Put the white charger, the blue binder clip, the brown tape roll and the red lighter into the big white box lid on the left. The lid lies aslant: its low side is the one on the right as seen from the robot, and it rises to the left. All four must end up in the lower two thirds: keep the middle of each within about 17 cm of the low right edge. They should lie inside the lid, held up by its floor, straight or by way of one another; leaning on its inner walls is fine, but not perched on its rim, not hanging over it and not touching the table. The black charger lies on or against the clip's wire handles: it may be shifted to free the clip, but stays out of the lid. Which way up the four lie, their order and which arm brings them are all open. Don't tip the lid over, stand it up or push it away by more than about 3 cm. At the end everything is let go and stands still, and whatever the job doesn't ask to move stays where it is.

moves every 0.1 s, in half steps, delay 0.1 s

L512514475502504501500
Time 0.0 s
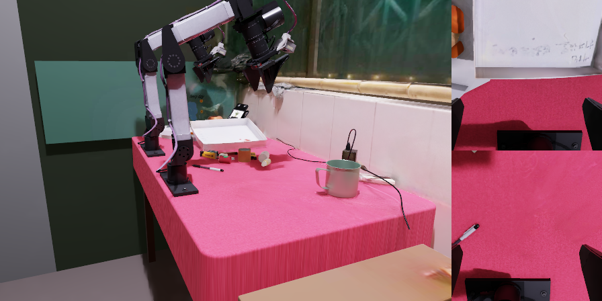C514 R530520511542589518537502407087 L477518637546587517539498408087

L523530451501506503500
L543546416501510503500
L550548397502510501500
L558562387502510505495
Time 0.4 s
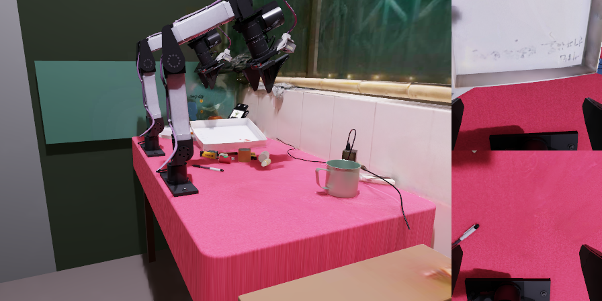C514 R530520511542589518537502407087 L485528625543590512529499404087

L565574388501506509495
L566578390500504511495
L566582390502504511500
L570570390502504507500
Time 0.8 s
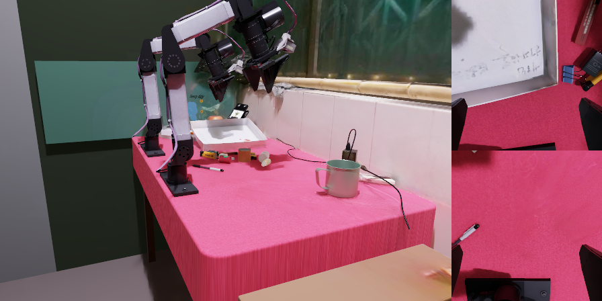C514 R530520511542589518537502407087 L496541605538592508519500402081

L575554388500506500500
L577556388500506500495
L579556385500508500495
L580556381498510499495
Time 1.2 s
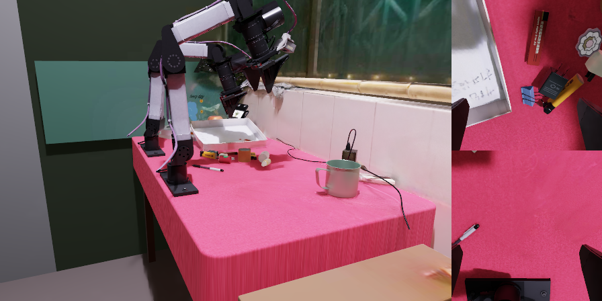C514 R530520511542589518537502407087 L507554585534594505511502401077

L578558380498510499500
L561568401498508499500
L543580420500504500500
L528564449499500497500
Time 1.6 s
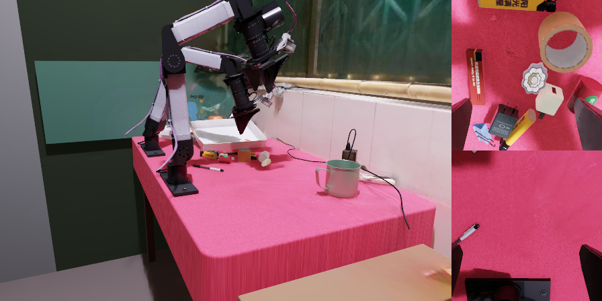C514 R530520511542589518537502407087 L516568568531595502503501400075

L519548467
L508526484
L503516493
L502510494
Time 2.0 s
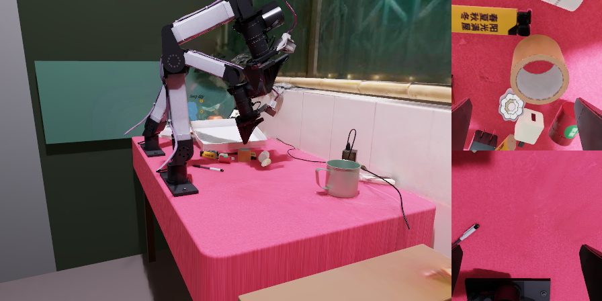C514 R530520511542589518537502407087 L518574564532595502504500400075

L502508494
L502508494
L502508494
L502508494
L502506494
L502506494
L500506494
L501506496
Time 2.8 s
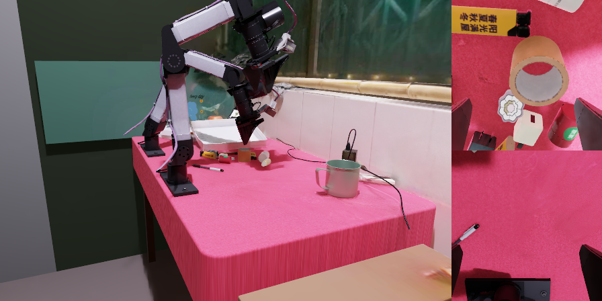C514 R530520511542589518537502407087 L519574564533594502504501400075

L501506496
L501506496
L501506496
L501506496
L501504496
L501502498
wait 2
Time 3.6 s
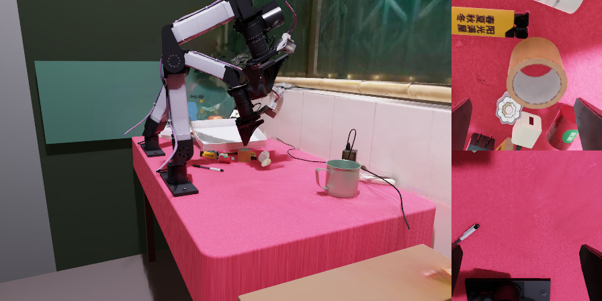C514 R530520511542589518537502407087 L519575564532595503504501400075

hold
L500518489
L499538480499500497500
L494556483
L490564492
L493552502
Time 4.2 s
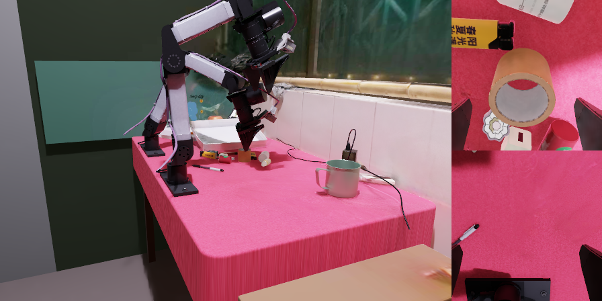C514 R530520511542589518537502407087 L519582561535594501504500400075

L494538504
L497524503
L499518502
L499510502500500500460
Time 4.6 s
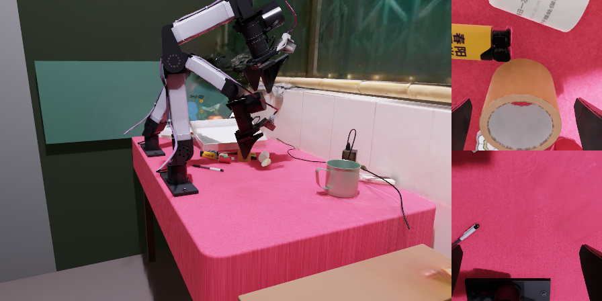C514 R530520511542589518537502407087 L518588561534594502504500400075

L499506502500500500460
L499502502500500500460
L497502501499500502460
L497502501499500502460
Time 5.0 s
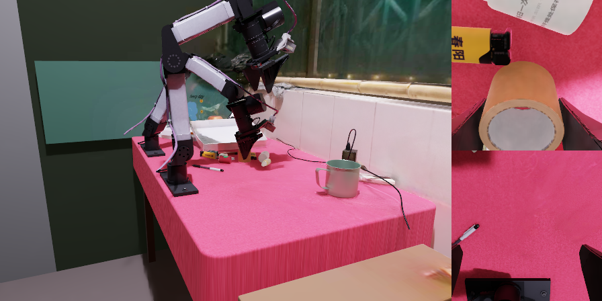C514 R530520511542589518537502407087 L518588561534594502504500400050

L499502502499500502460
L505466498497500497490
L512430496495500492490
L512398496495500490490
L520372493494500487490
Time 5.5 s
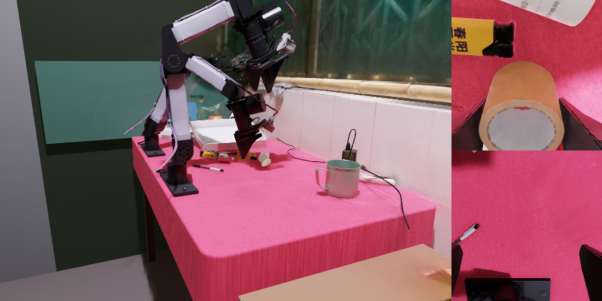C514 R530520511542589518537502407087 L517586562531595503504502400050

L521356491491500484490
L520352493492500482490
L517382494492500482490
L516416493492500482490
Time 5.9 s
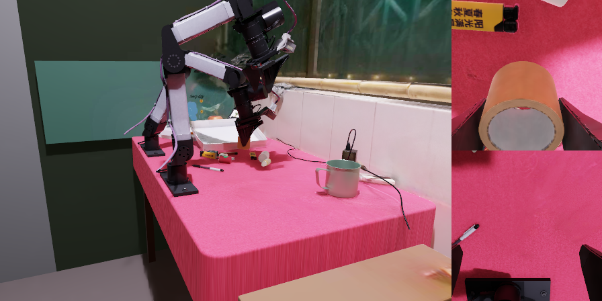C514 R530520511542589518537502407087 L518572561532595503504501400050

L504466500497500492490
L497500503499500502490
L497500503
L497498503
L497498503
L497498503
L497498503
L497498503
L497496501
L497496501
L497496501
L497496501
L497496501
L497496501
L497496501
L503484537503500499490
L506470573505498498490
L511470616509500499490
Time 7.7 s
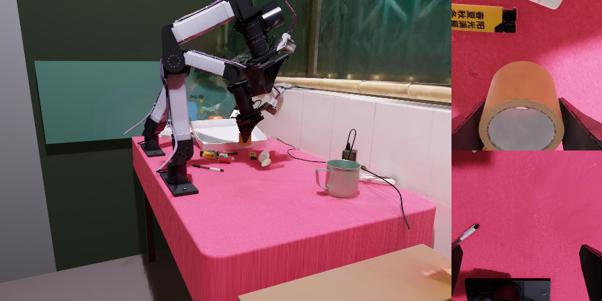C514 R530520511542589518537502407087 L518572563531595504505502400050

L521464647511502498490
L530462657514506497490
L535464655516510498490
L534464652516512498490
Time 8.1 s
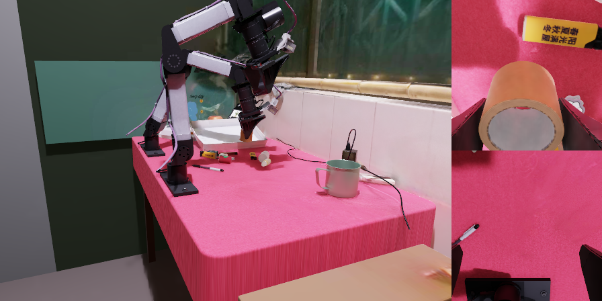C514 R530520511542589518537502407087 L522572587527596511508509401050

L537462654517514496490
L534472657520512499490
L531482660521512502490
L530502646521512502490
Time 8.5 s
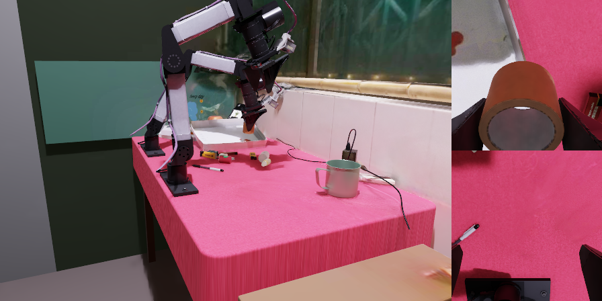C514 R530520511542589518537502407087 L526568612528595517507515401050

L530516634521512502490
L520544587514512503490
L509564550507512505490
L498558523502510505490
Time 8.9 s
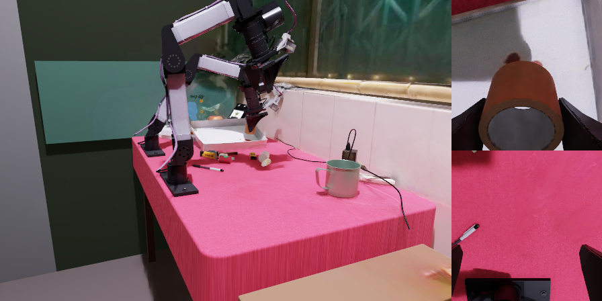C514 R530520511542589518537502407087 L530575627528594522504522402050

L492548514502508507490
L497532514
L501522513
L501520513
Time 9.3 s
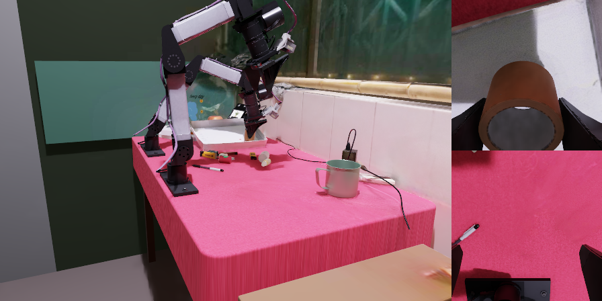C514 R530520511542589518537502407087 L529581627526594522501522402050

L499520513
L499516513500500500518
L499512513500500500518
L499508513500500500516
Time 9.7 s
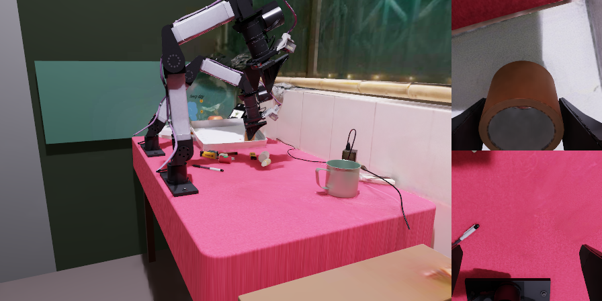C514 R530520511542589518537502407087 L529583627526594522501522403066

L499506513
L499506513
L501504513
L501504513
L503506508
L506506502502502501500
L506506502
L505506504
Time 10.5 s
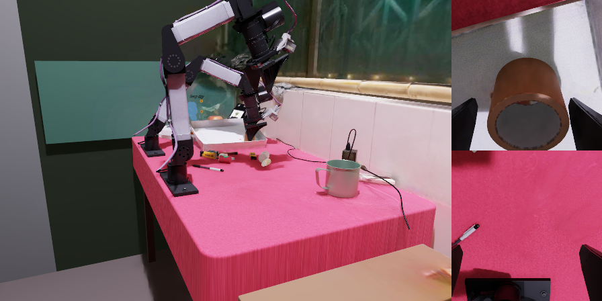C514 R530520511542589518537502407087 L528583627526594522501522403066

L504504506
L504502506
L504502506
L504502506
L504502506
L504502506
L504502506
L504502506
L505498504
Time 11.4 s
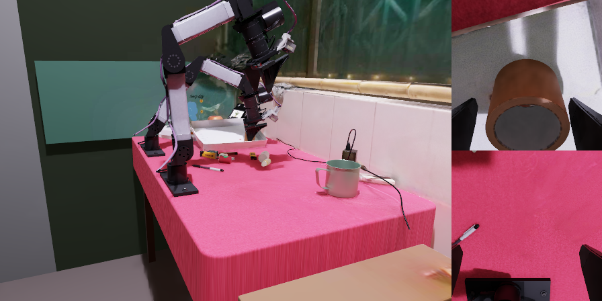C514 R530520511542589518537502407087 L528584627525594522501523403066

L505496504
L505496504
L506496502
L506496502
L510450497500500494500
L513402494501500487500
L503372469497500486500
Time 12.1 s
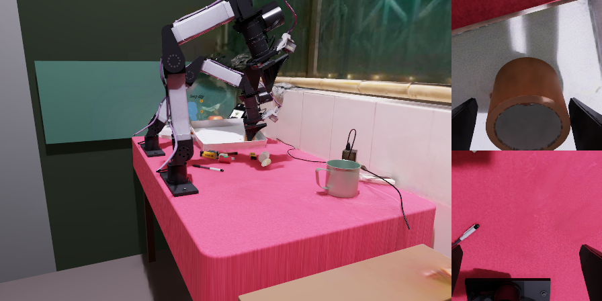C514 R530520511542589518537502407087 L528581627523595522500522403066

L492360441491502484500
L463394407484502485488
L441428385476502484488
L415460375472500489485
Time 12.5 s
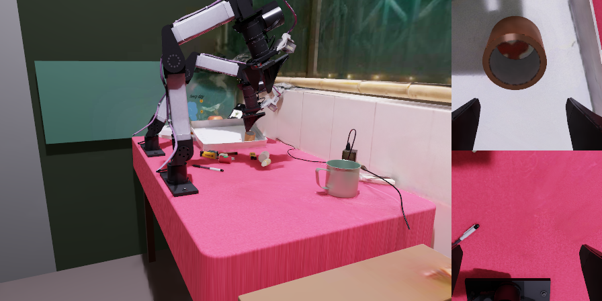C514 R530520511542589518537502407087 L522569617525595518498519402055

L409480373470498495491
L412484372468496494486
L414484373469496492491
L436512392474494494492
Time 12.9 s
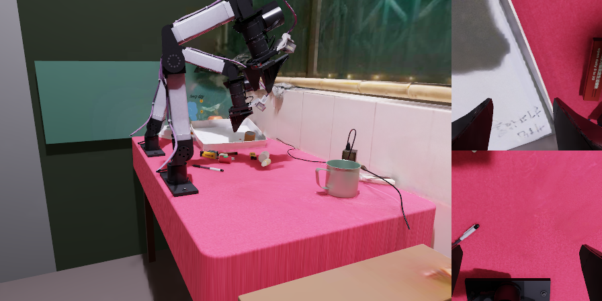C514 R530520511542589518537502407087 L507570598524597506496507400039

L458540409480494497500
L477556442489492500500
L482556463494492504500
L493532480497494503500
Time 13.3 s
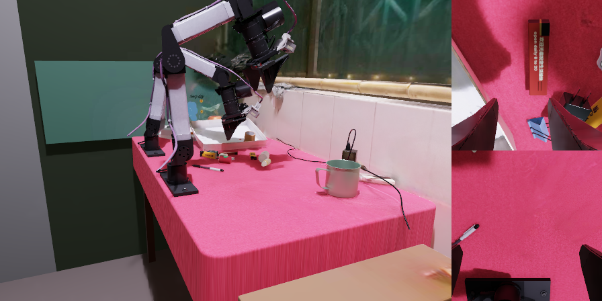C514 R530520511542589518537502407087 L504577588526596501497502400036

L490518488496496505500
L491506490
L493502491
L493502491
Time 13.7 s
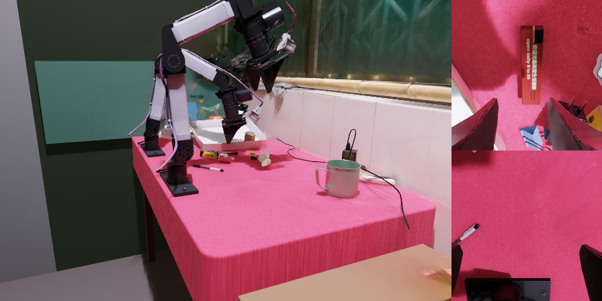C514 R530520511542589518537502407087 L503580587525597501499502400036

L493502491
L493502491
L493502491
L493502491
L496500494
L498498495
L499498497
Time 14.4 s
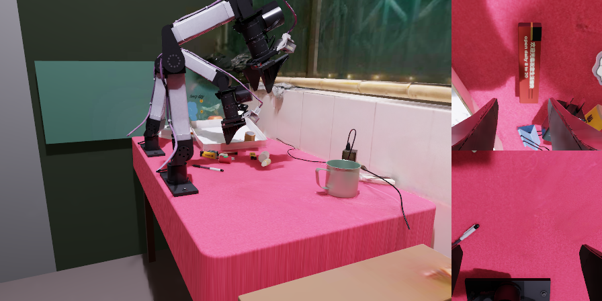C514 R530520511542589518537502407087 L502580587524597501499501400036

L499496497
L499496497
L499496497
L499496497
L499496497
L499496497
L499496497
L501496498
L501496498
L500496500
L502496501
L503514497501502498500
L504530495501504496500
L501542496
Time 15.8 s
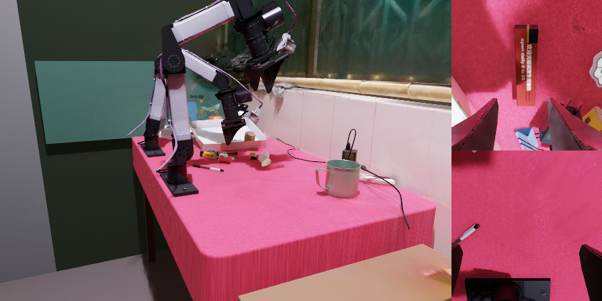C514 R530520511542589518537502407087 L503582586526597500499500400036

L498548499
L497546501
L494544504
L495534502
